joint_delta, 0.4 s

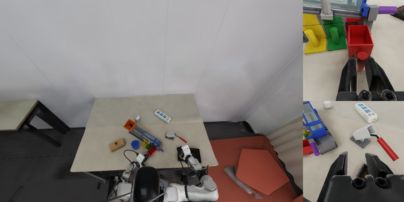R joints -18 -109 51 -22 89 -18 10, 288 -214 135, 78 41 -47, 47 -88 0, 28. L joints 6 30 -20 -33 -20 33 -11, 253 34 35, 68 -62 -39, -66 -75 2, 13. Camera -47 -39 1093, 65 4 -76, 3 -100 -3

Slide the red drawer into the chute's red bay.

R506499508507509491500501 L495496499518503474495487
